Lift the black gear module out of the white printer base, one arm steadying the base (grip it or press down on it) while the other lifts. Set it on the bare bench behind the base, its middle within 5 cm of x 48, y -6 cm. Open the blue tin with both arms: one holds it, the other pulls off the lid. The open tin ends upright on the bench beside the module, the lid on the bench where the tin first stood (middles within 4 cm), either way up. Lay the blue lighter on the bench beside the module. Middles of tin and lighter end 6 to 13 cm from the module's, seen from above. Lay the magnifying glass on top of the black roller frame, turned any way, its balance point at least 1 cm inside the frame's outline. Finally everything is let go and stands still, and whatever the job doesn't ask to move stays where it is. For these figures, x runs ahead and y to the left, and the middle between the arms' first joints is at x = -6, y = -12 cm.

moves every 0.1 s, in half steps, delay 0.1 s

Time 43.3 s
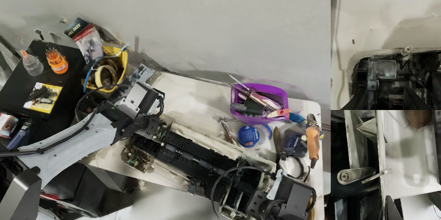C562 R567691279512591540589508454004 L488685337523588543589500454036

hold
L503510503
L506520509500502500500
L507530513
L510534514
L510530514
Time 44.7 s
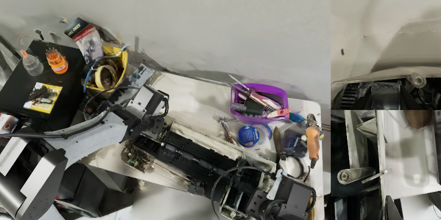C562 R567691279512591540589508454004 L492694342523587543589500454026

L498506500500502500475
L500506498498504500475
L498504499
L498504499
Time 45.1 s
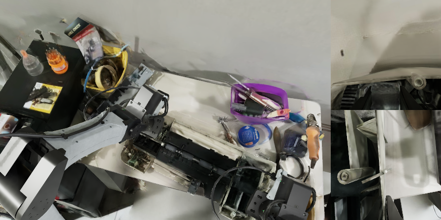C562 R567692279512591540589508454004 L492694342524587543588499453025

L498480499
L497452497
L497424497
L498398499
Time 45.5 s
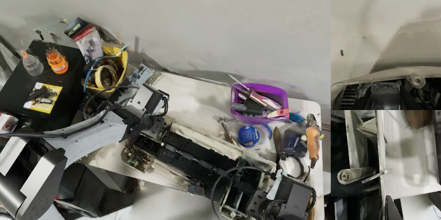C562 R567692279512591540589508454004 L491694341523588542588500452025

L501386504
L505370511509498494490
L505366511509498494490
L502382510507496494490
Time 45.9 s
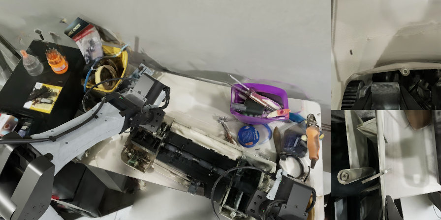C562 R567692279512591540589508454004 L492683342522589540587500451025

R500500498498500500521 L507400527505496495490
R500500498498500500521 L510418543505494495490
R500480498500500502516 L518434568505494495490
R497456505 L526456580503494497490
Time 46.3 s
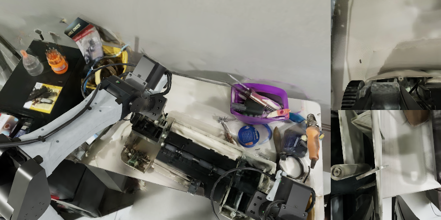C562 R567692278513592538589506454023 L493671347522588542588500453025

R498452509507500502500 L518472559
R500426516511500502500 L518472559501496498490
R499412515509500502500 L520466565503496497490
R499414513509500502500 L522460567505494495490
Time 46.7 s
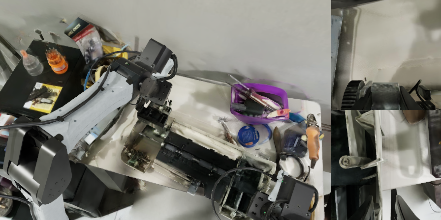C562 R567688277513592536589506455024 L496672358520589541589501455025

R496424536507500502516 L523464571507494494490
R489438556503500503516 L521470563503494495490
R488446571501502504508 L522470565503494495490
R494450586502504501518 L521474561503496495490
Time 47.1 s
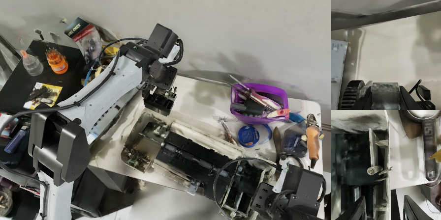C562 R566678282512592536590505457039 L500672369519589542590501457025

R501456590502508501518 L515480552503496495490
R503454598504508499511 L516482548503496497490
R503460580506508501500 L510480535503496497490
R503470580504506499520 L510492526
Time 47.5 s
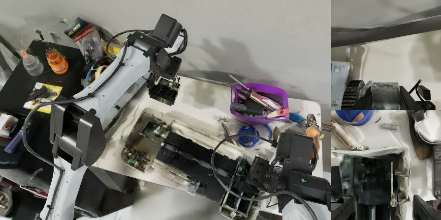C562 R566674294513594532591502458057 L503674379519588543591501458025

R504478583502506500520 L507506519
R504484600500504500511 L508516523505498495490
R503484580 L510508524505498495490
R502496576502506500509 L510516524507498494490
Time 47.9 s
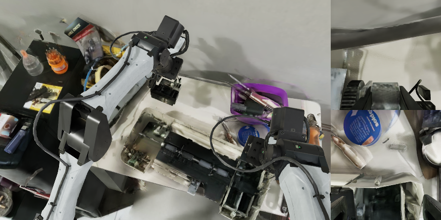C562 R566674306514595528591499458077 L503679381518589541591501459025

R502508576502506500509 L511524522507498494490
R500518586502506500505 L512526524509498494490
R501516572504506501500 L511516522509498494490
R498512562506506501500 L511516522508498492490
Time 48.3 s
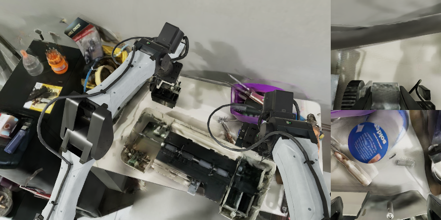C562 R566679315515596524591496458085 L504686382517590540591501459025

R499508556508504500500 L511512520510498491490
R497510554510504500500 L511510520510498491490
R497512548508504500500 L511506518509498494490
R496508544508504500500 L511496520511498493490
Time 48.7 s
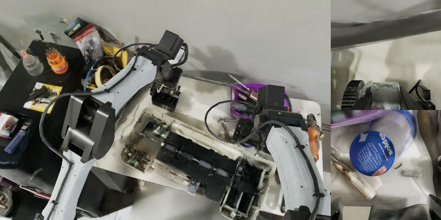C562 R566683319516596521591494459085 L504693382517590540591501459025

R498500542511504502500 L511490518509498494490
R499496539511504502500 L508492515507498494490
R499496537511504502500 L510492514507498494490
R498500535508504500500 L507496513507498494490
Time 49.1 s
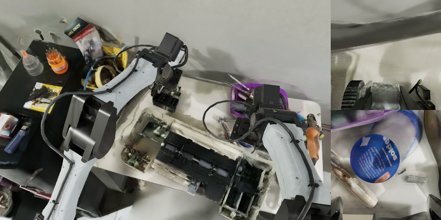C562 R566686321517596521591493459085 L504695383518589542591501459025

R496502536506504501500 L507500511507498494490
R496500534506504501500 L504504507503498495490
R498494533509504502500 L502504501
R499490529511506502500 L500504498
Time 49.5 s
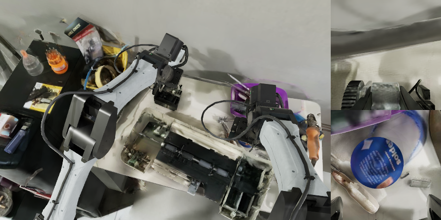C562 R566688323517597519591491460085 L505695385519587545591501459025

R498488527511506502500
R498488527511506502500
R498488525509504502500
R500488525509504504500
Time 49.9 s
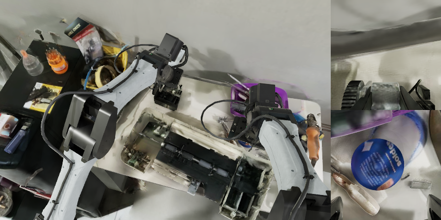C562 R566688323518596520591491460085 L505695385519587545591501459025

R499490523509504502500
R497494515507504502500
R498498507
R497500503
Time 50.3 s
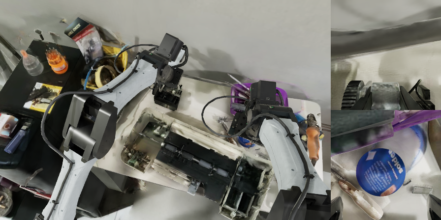C562 R566687326518596523590493457085 L505695385519587545591501459025

hold
hold
hold
hold
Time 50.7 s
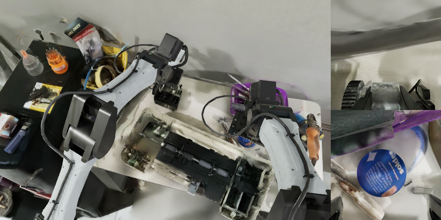C562 R566687326518596523590494457085 L505695385519587545591501459025

hold
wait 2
R504514509
R508528517
R508528515
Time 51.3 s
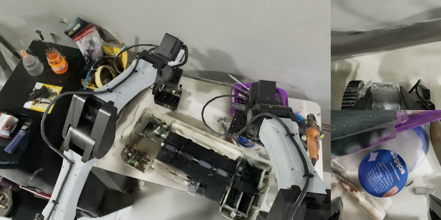C562 R566688327518596523590494457085 L505695385519587545591501460025

R509530512
R511526512
R513528511
R510528506
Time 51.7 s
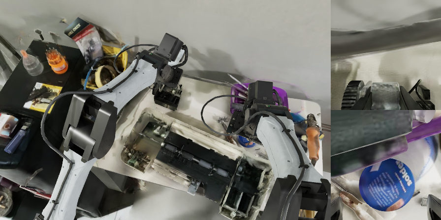C562 R566692329517596524590494457085 L505695385519587545591501460025

R509526502
R510524500
R510526498
R511530495
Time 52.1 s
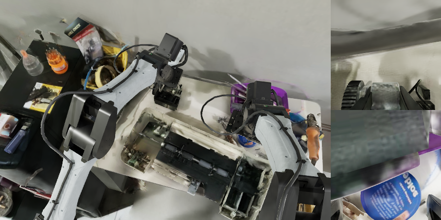C562 R566695332517595525590495457085 L505695385519587545592501460025

R510530491
R512524489
R509520486
R511518485
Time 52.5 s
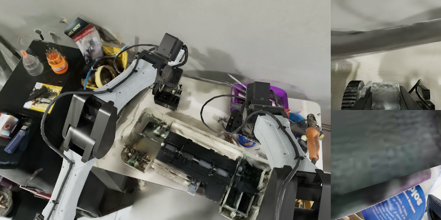C562 R566697333517595525590495457085 L505695385519587545592501460025

R511518485
R511518485
R509518486
R509514486
R504508491
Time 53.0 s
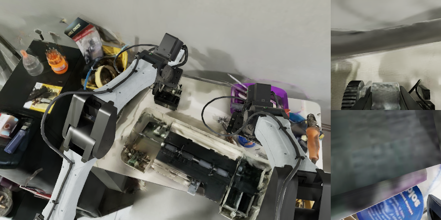C562 R567698332517595525590495457085 L505695385519587545592501460025

R501502496
hold
hold
R500500498498500500460 L500502498500500500514
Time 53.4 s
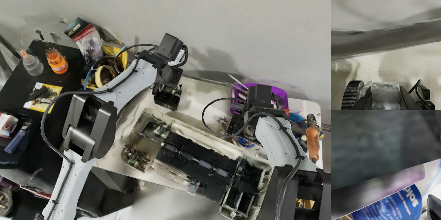C562 R567699331517596524590494458085 L505695385519587545592501460025

R500500498498500500460 L500502498500500500514
R500500498498500500460 L500502498500500500513
R500500498498500500460 L497502497
R500500498498500500460 L497502495
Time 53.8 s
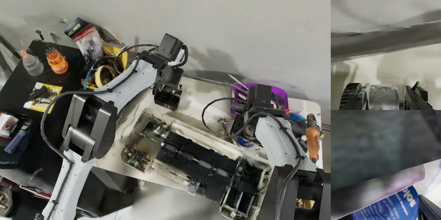C562 R567699331517596524590494458066 L506696385520587545592499460037

R500500498498500500460 L497502495
L496476493
L495450489
L494422483500504500500
L493392481501506498500
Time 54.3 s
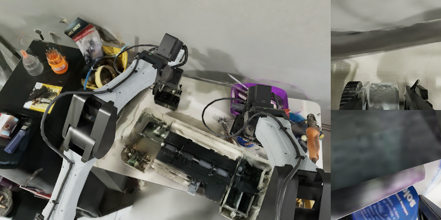C562 R567699331517596524590494458066 L505696384520588544592500460037

L497394488507506494500
R497484497 L504376483519514483506
R494466493 L508368475528524473506
R491452490 L509372461535534465509
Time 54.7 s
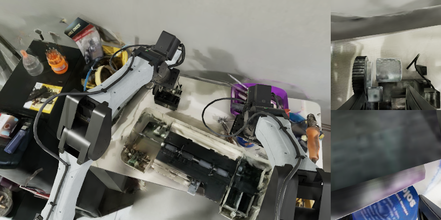C562 R567699331517596523590494458066 L501692378519590538591499459041

R489436490 L519374469541540457506
R487412489510494500490 L527380477546544454508
R481386490514486499490 L532384478548546451505
R472372496520480499490 L533384476550548451508
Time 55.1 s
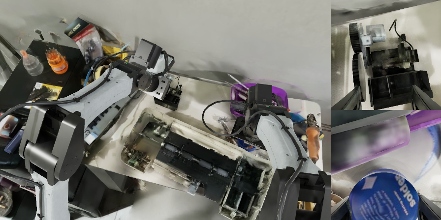C562 R567695326516597517591492459066 L498685367537584540584489446051

R465372500521476501490 L534380471552548450506
R454384507523472501490 L534374469554548450509
R445394511525470500490 L533374467554550450506
R433400514523470501490 L531374466552550450508
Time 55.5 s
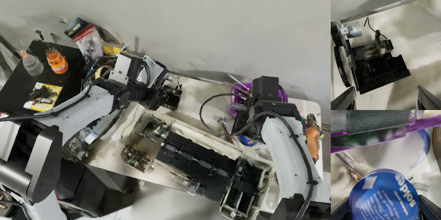C562 R563681326514596525595495468066 L497680359558571540570480432061

R424402516523470501490 L528378462552548450506
R440416516521476501490 L529390475546540460500
R438420509517478502490 L526392473545538464506
R435420503513478501490 L524392474545536464505
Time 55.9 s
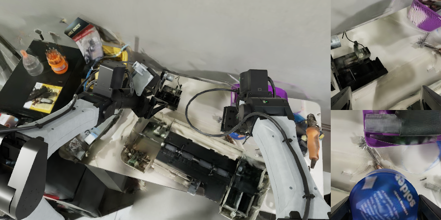C562 R553672328510594531598496481066 L497674352576555535555477420069

R431418502511476502490 L517398467543534465500
R420416501509474504490 L514400466543534467506
R420422494505474505490 L514400466543534467506
R418428491503474503490 L514402464543536467500
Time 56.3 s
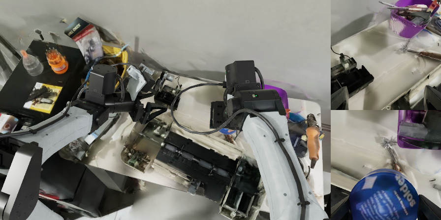C562 R542663328505594534600497493066 L497670347586542530542477412077

R437448493500478502490 L514410472539530472500
R436458491497478503490 L513410470539530472505
R434460489495478503490 L510410465541530472505
R422450492497476503490 L506412457542532469500
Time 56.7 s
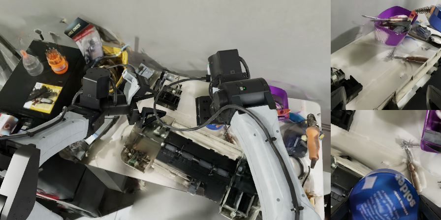C562 R532655328501594533600498505066 L497666342592531523530478407081

R436456491501480504490 L506416466539526474500
R437456486499480502490 L509412459540530470505
R437456484497478503490 L509406451543536465505
R447460492499482502490 L506414455538532470500
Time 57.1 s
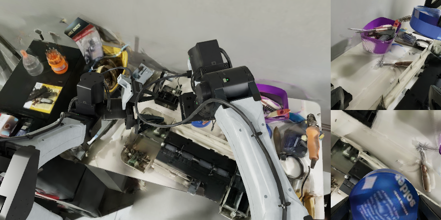C562 R521649327496595531599499516066 L497663337597519515518483403086

R452468489499484502490 L518412455538536470505
R463474484497486503490 L531416451536540471505
R475478492499492502490 L549428455531540476500
R482484494500494502490 L557444462525536484500
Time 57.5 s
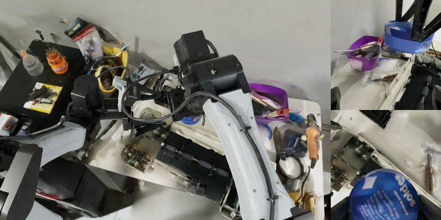C562 R515645327494596529597499523066 L499656332600506503504491400091

R488488493 L555446470522530489500
R491488496 L548442484524524488500
R487488499505496505490 L537444491522518490500
R488486503507496504490 L533454492520516491500
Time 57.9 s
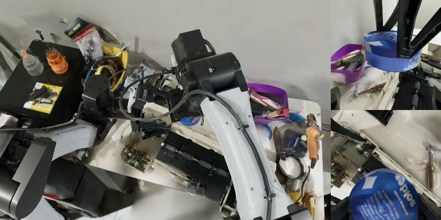C562 R515645326494596527597499524066 L506654328599502490490493401091

R488488503507498504490 L529456493519514491500
R492488502507498502490 L530460495517514492500
R496488501505500503490 L530460495517512492500
R500490500 L529456493519512491500
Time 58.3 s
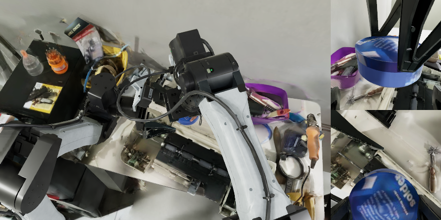C562 R513645327493596528597500526066 L509653328599502486486493401091

R501490498 L527456493519512491500
R503492497 L521456495519510493500
R503492497 L516460496519508493500
R503492497 L511462495517506494500
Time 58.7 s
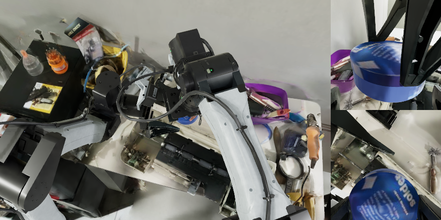C562 R513644327492595529597500526066 L511652327599501483483493402091

R504496499 L511462495517506492500
R502502500 L511462495519506491500
L511462495519506491500
L509466496517506494500
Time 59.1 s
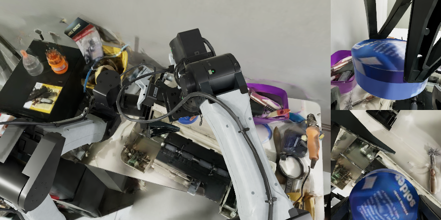C562 R513644326492595530597500526066 L512651327598501482482495402091

L505474497511504495500
L501484498507502496500
L499492496
L500494498
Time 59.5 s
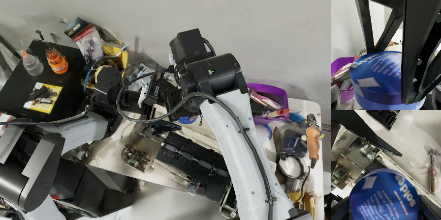C562 R513644326492595530597500526066 L513648327598500480480500402091

L500496498
hold
hold
L500498498498498500460
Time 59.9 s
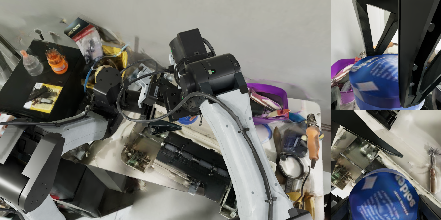C562 R513644326492595529597500526066 L513648327598499480480502402091

L500500498500498500460
L498500499500498500460
L499500502500498500460
L499500502500498500460
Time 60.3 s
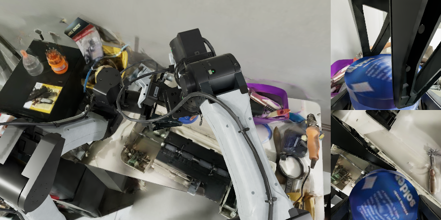C562 R513644327492595530597500525066 L513648326598499479479502402065

L499500502500498500460
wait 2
R498482509509500502490 L498522500487498507490
R494464518518500506490 L498544500476498512490
R492440527529500509490 L497570497463498519490
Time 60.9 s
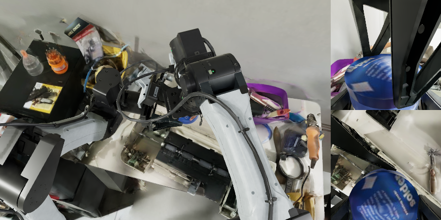C562 R513644327492595530597500525066 L513648326598500479479501402065

R489416538540500513490 L495594495450500524490
R487392546551500516490 L493616489437500530490
R484366553562500520490 L490640486424500535490
R483348558569500522490 L489656480417500539490
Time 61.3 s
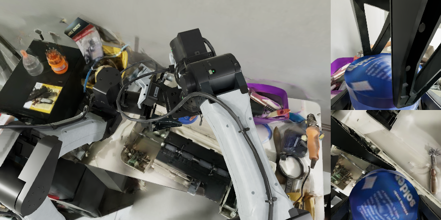C562 R513644327492595530597501525066 L513648326598501480480500402065

R483348558569500522490 L489654480417500539490
R483348558569500520490 L489652480418500536490
R483348558569500520490 L489650480418500536490
R483348558571500520490 L489650480420500536490
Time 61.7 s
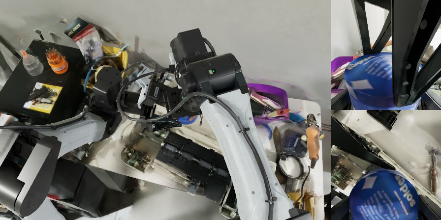C562 R513644327491595530597501525066 L512648326598501480480499402065

R483348558571500520490 L489648480420500536490
R483350558569500520490 L489648480420500536490
R483352558569500520490 L489650480420500536490
R484370553560500518490 L492634475426504532490
R490478533517500504490 L497560486463502515490
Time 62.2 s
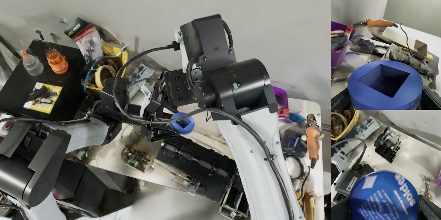C562 R512617331481577561597503525066 L511667324598509481485465408065

R487568540486500493490 L499516494485502506490
R513624530470504487490 L505484503497500505490
R539640515466510486490 L511466512504498507490
R550642504464512486490 L516452517510498506490
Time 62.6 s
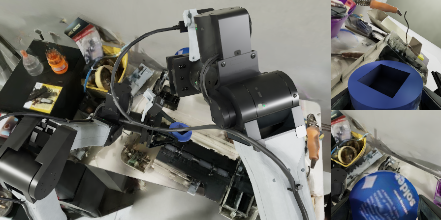C562 R512609332479567571597504525066 L510674322597514479490447416065

R565622497469520489490 L523438527519494502490
R568612494471524491490 L524436533521492501490
R570620491469528491490 L525444537519490502490
R571636495466530494490 L529450544519484502490
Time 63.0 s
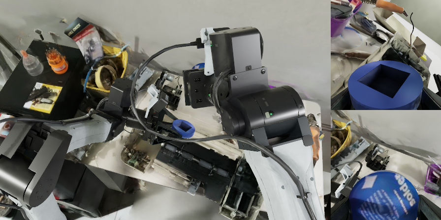C562 R522616329487571570599503516066 L512672324596520482496446416065

R569648498464530496490 L532452548519482502490
R569652498463530499490 L535454551519478502490
R549632500467524500490 L530450546522484499490
R547628499467522502490 L528452549523482501490
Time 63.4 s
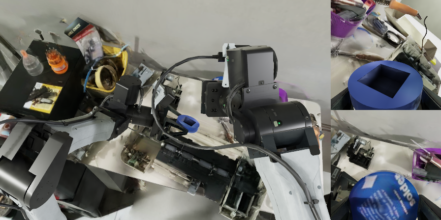C562 R532626328496574567600503501066 L516672328596526490506445417065

R549634497468522504490 L529456551523478503490
R560648492466524504490 L533460554524476505490
R547634491468520504490 L528460547523480503490
R543634492468518506490 L526460549521478503490
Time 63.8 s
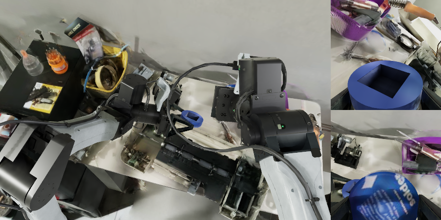C562 R541635328502576565599506490066 L519673332595532500518448416065

R543636490469518507490 L527464553522476507490
R552648485467520508490 L532466554521474509490
R542636486467516508490 L528462549522480505490
R537636485467514508490 L526466549520478506490
